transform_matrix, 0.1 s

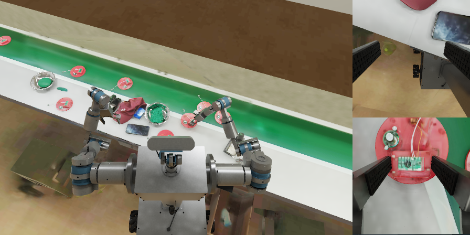R 477 -144 50, 19 30 -93, 78 -62 -4, 63. L 407 409 141, -2 -2 -100, 2 -100 2, 93. Camera -187 -8 1364, 47 -1 -88, 1 -100 2
right matrix: 0.589 0.785 0.194 0.477 0.726 -0.619 0.300 -0.144 0.356 -0.036 -0.934 0.050; gripper: 0.063
left matrix: 1.000 0.016 -0.022 0.407 0.015 -1.000 -0.016 0.409 -0.022 0.016 -1.000 0.141; gripper: 0.093

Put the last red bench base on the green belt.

right matrix: 0.711 0.659 0.246 0.542 0.603 -0.751 0.268 -0.131 0.361 -0.043 -0.931 0.048; gripper: 0.046
left matrix: 1.000 0.017 -0.023 0.407 0.017 -1.000 -0.017 0.409 -0.023 0.016 -1.000 0.141
